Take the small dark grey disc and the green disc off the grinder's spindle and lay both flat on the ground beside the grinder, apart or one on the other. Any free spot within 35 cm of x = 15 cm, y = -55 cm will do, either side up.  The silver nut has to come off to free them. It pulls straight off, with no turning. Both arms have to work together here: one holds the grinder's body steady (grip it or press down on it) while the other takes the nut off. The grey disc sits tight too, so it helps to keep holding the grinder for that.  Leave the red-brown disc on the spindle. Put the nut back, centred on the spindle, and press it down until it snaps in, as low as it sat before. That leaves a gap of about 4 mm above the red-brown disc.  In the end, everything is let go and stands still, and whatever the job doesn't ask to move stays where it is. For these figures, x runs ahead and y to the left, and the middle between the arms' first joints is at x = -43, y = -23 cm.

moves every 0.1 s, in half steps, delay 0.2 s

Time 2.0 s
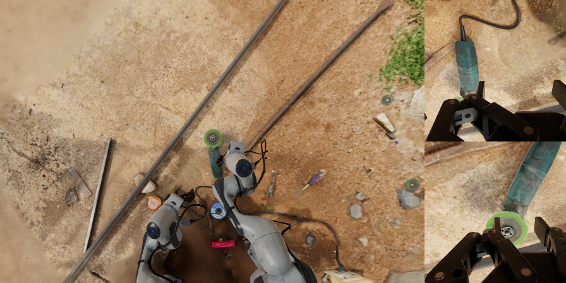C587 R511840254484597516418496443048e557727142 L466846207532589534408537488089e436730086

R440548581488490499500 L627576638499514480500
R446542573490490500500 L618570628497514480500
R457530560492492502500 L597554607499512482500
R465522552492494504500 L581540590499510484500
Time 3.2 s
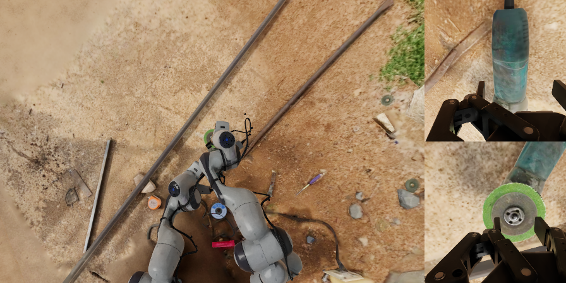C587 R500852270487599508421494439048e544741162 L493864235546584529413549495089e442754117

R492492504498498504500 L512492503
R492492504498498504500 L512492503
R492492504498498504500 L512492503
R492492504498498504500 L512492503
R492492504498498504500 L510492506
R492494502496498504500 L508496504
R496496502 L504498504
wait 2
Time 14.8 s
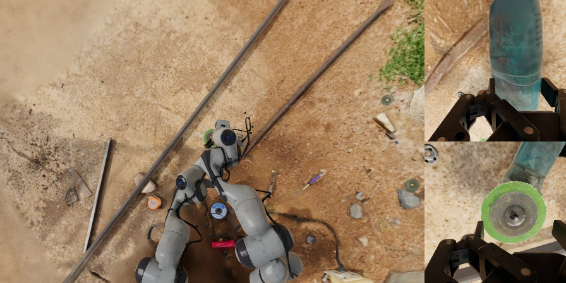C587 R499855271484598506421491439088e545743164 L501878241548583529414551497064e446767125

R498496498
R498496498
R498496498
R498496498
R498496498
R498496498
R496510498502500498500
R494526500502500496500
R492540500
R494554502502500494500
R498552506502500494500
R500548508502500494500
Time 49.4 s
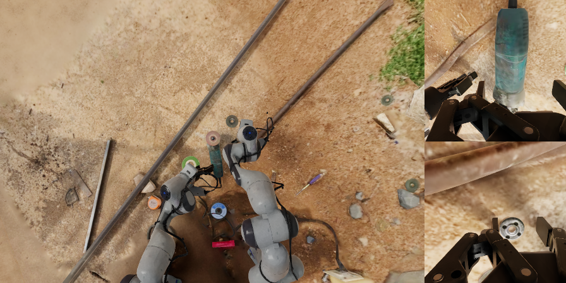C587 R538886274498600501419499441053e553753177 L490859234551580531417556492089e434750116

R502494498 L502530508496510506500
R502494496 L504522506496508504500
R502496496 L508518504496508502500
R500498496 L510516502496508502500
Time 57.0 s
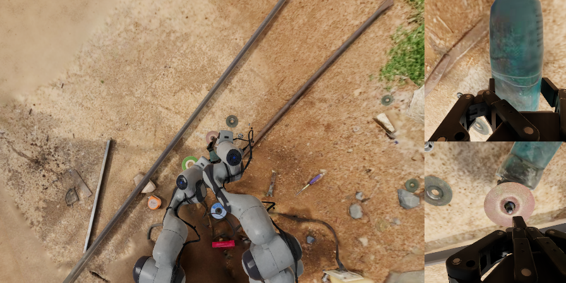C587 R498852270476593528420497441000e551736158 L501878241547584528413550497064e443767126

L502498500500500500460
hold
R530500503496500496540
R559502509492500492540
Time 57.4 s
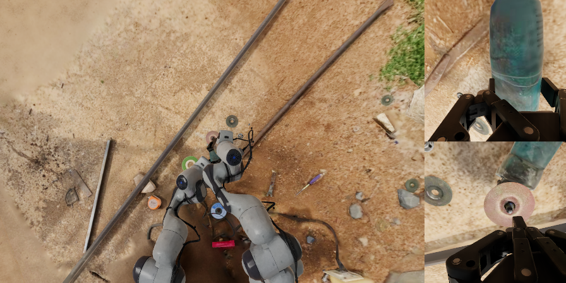C587 R498852270476593528420497441000e551736158 L501878241547584528413550497064e443767126

R601504517487498489540
R629502526485496485539
R652506529483494481526
R662510532481492479513
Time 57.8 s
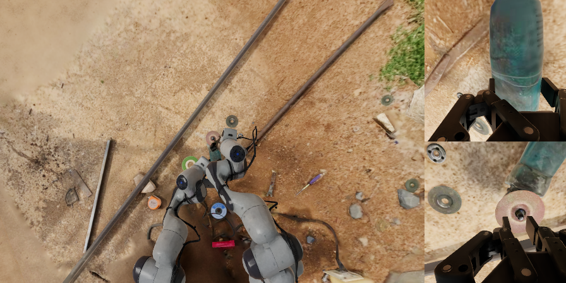C587 R506853270479595523418496442033e552736158 L501878241547584528413550497064e443767126

R652538531479492477500
R640564529477492475500
R595598523479490475500
R555622519481490477500
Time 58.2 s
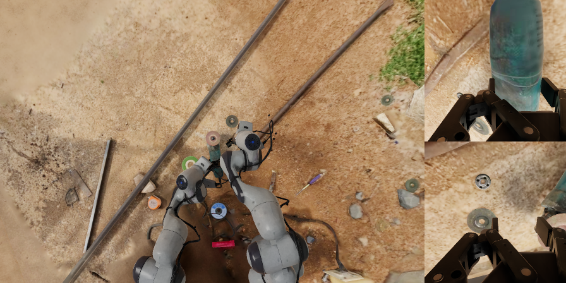C587 R529854274487598512418497443053e556737162 L501878241547584528413550496064e443767126

R525614515485490481500
R511596511489492485500
R508556510493494488500
R510522507498496492500
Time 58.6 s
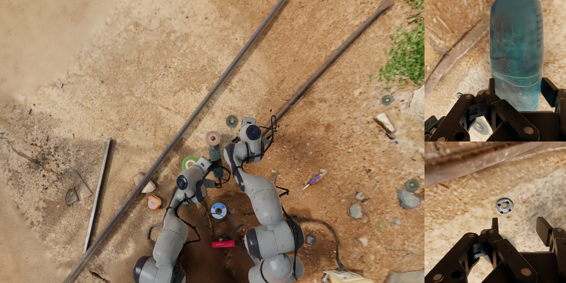C587 R537872275497600501419498441053e555746171 L501878241547584528413550496064e443767126

R512500505500498494500
R514490503500498494500
R514492499500498494500
R516494497500498494500
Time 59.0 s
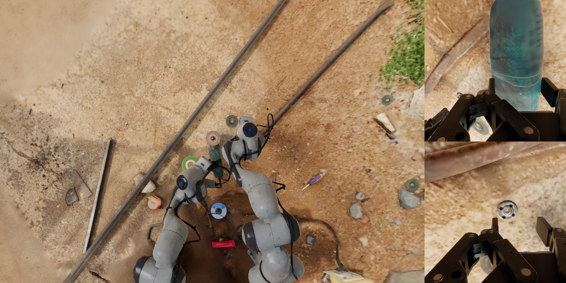C587 R536875276498600500420498440053e553750175 L501878241547584528413550496064e443767126

R516496497500498494500
R516496495500498494500
R516496495500498494500
R516496495500498494500
R516496495500498494500
R516496495500498494500
R514496495
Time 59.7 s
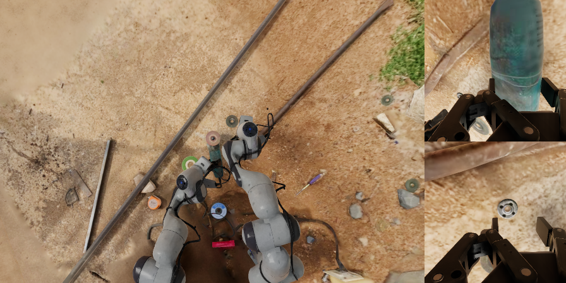C587 R536875277498600500420499440053e553750175 L501878241547584528413550496064e443767126

R510496496
R506496496
R504496496
R502496496
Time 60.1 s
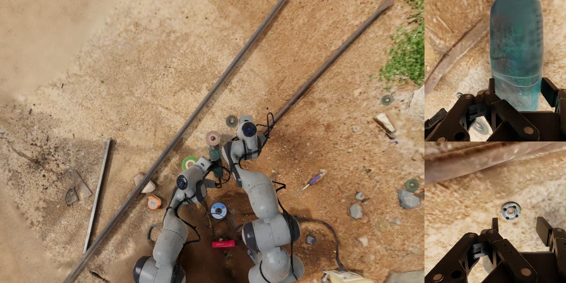C587 R538875277500600500421501439053e553750175 L501878241547584528413550496064e443767126

R500496496
R498496496
R498496496
R496498496
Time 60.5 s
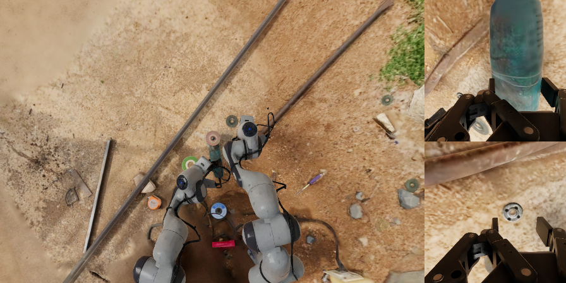C587 R539875277501600500420501440053e554750175 L501878241547584528413550496064e443767126

R498500496
R498502496
R498502496
R498502496
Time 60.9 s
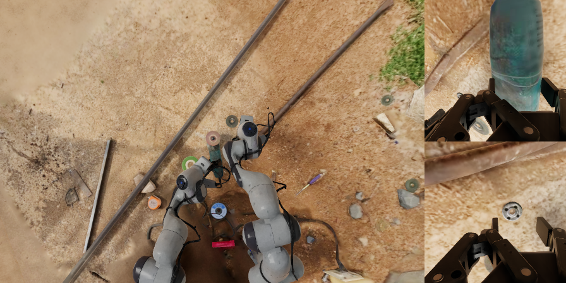C587 R538874277500600500420501439053e554750175 L501878241547584528413550496064e443767126

R500518496
R502534496
R504550496
R504562502
R502560508
R501556514
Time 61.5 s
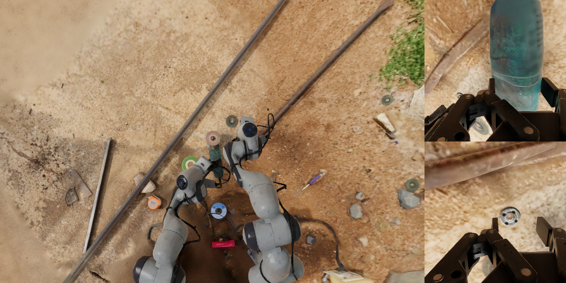C587 R539877275500600499420500440053e554750175 L501878241547584528413550496064e443767126

R501546516
R499538516
R499534518
R497532518
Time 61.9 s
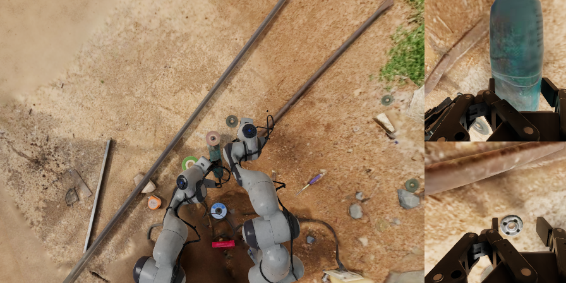C587 R539882274501600498420500440053e554752176 L501878241547584528413550496064e443767126

R497528518
R497526518
R499522518
R499520518
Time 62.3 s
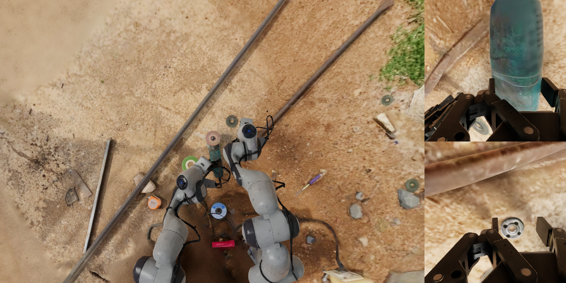C587 R539884274501600498420500440053e554753177 L501878241547584528413550496064e443767126

R499518516
R497516516
R497512514
R497510514
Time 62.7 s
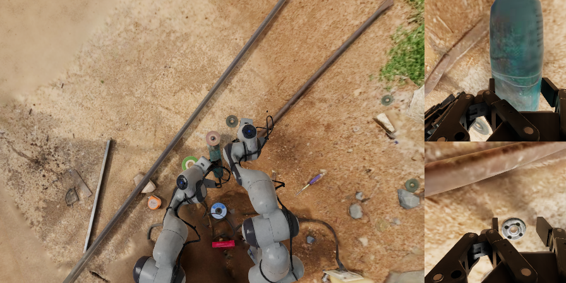C587 R539885274501600499420500440053e554754178 L501878241547584528413550496064e443767126

R497508514
R497508514
R497508514
R497508514
R497508514
R497508514
R499506512
R498506508
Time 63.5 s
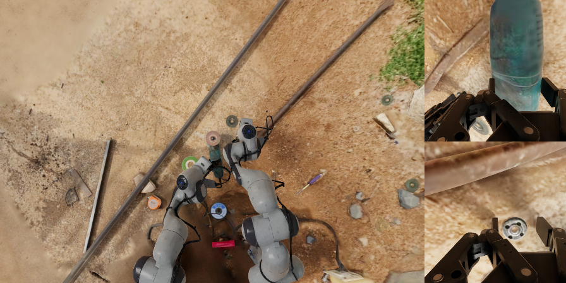C587 R539886275501600500420500440053e554754178 L501878241547584528413550496064e443767126

R498504504
R498504500
R498504500
R500504500
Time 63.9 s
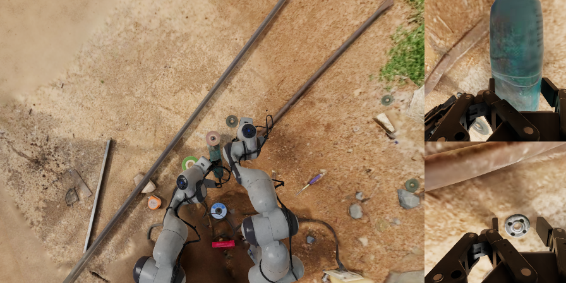C587 R539886276501600501420501440053e553755178 L501878241547584528413550496064e443767126

R500504500
R500504498
R500504498
R498504498
R498504498
R498504498
R498504498498500502460
R500504498498500502460
R500506498498500502460
R500500500500500500464
R500500500500500500467
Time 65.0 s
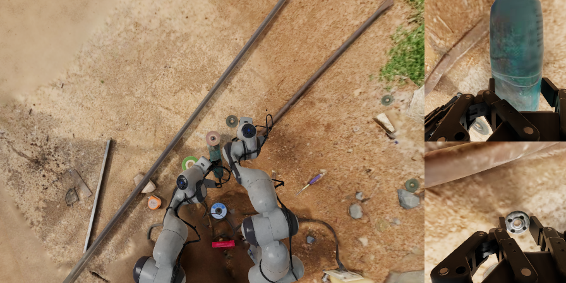C587 R539885277500600501420501440035e553755178 L501878241547584528413550496064e443767126

R500500500500500500467
R500500500500500500467
R500478500
R500454500
R500426500502500502490
R502402494504500504490
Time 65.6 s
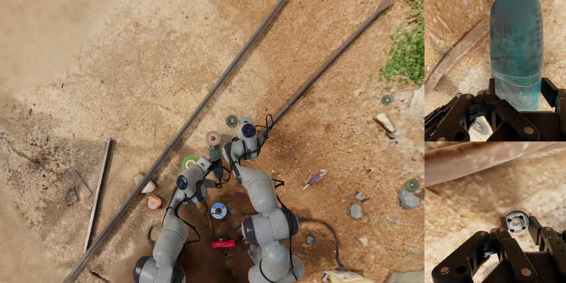C587 R538885277500600501420501440033e554754178 L501878241547584528413550496064e443767126

R503366486506500508490
R503342478509500512490
R480334463513500515490
R457338450515498519490
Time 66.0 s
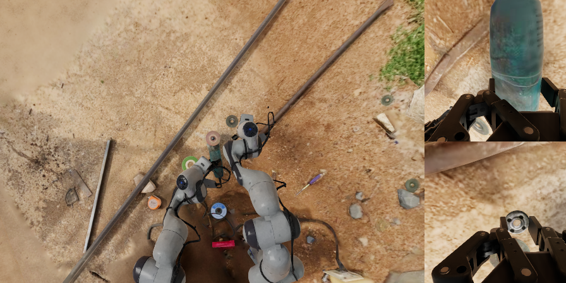C587 R538874282498600506420503440033e555750175 L501878241547584528413550496064e443767126

R413380436515498521490
R381420432517498521490
R361464433517498519490
R353492435517502517490
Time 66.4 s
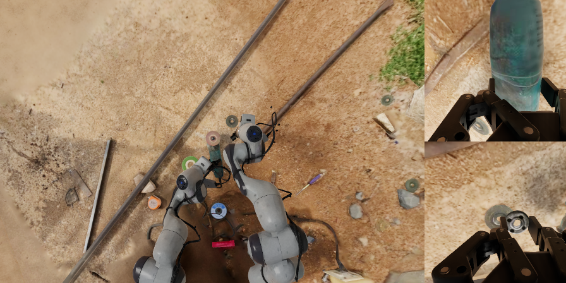C587 R530853281490598515420501440033e557740166 L501878241547584528413550496064e443767126

R363504441513504515490
R377504446513504513490
R416508456508504510490
R448516468504506508490
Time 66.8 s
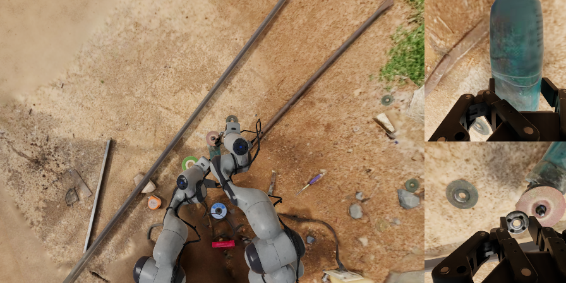C587 R507851276481595524422500438033e554737161 L501878241547584528413550496064e443767126

R479514477500506504490
R495510484500506504490
R501504488500506502490
R501500486500506502490
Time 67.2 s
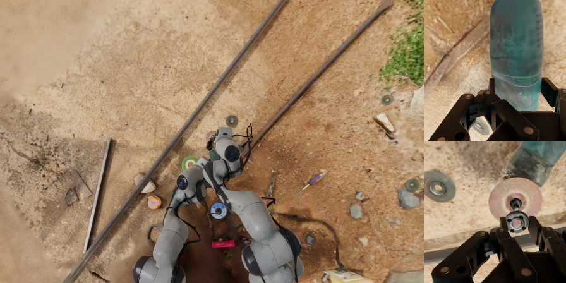C587 R498853273478594527422500438033e551738161 L501878241547584528413550496064e443767126

R501498486
R501498484
R501498484
R501498484
R501498484
R501498484
R501498484
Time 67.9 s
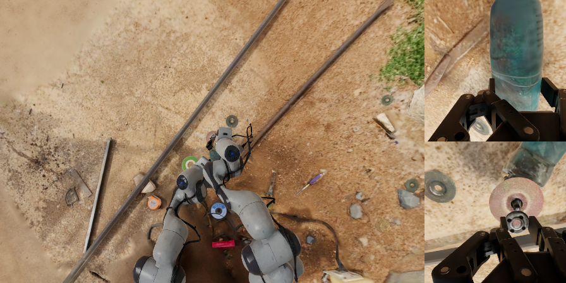C587 R498854273478594527421500438033e551738161 L501878241547584528413550496064e443767126

R501496486
R504492490
R506490494
R506488496
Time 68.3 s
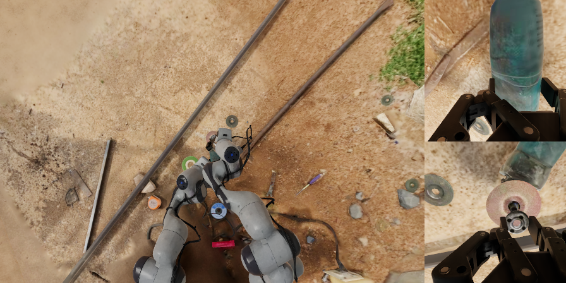C587 R498855272478594527420499440033e550738161 L501878241547584528413550496064e443767126

R504490496
R504492496
R502494496
R502494496
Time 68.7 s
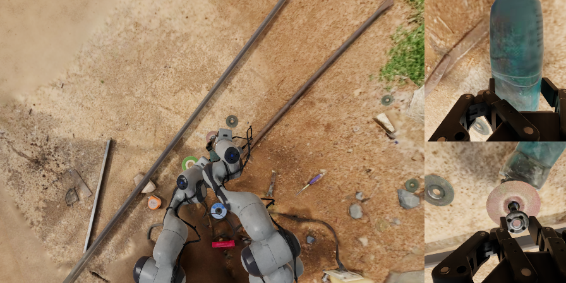C587 R498854272478594528420499440033e550737160 L501878241547584528413550497064e443767126

R502494496
R504494498
R504494498
R504494498
R502496498
R502496498
R502496498
R502498498
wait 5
R502510496
R504520496
R502520496
R502522500
R500524504
R498522506
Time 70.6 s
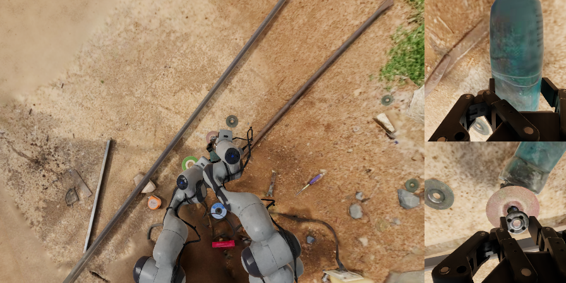C587 R499855270479594527420499440033e550737160 L501878241547584528413550497064e443767126

R496524510
R495524512
R493524514
R493526514
